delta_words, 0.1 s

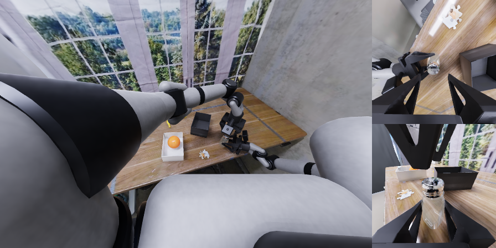R 242 526 369, -93 7 36, 37 0 93, 46. L 238 436 369, 0 100 0, -80 0 59, 60. Base. Camera 571, 1 72 69, 100 -1 0

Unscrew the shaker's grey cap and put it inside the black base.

R right 0 tipaway 0 close 11 L right 4 down 13 away 6 tipaway 1 close 1 B500500500
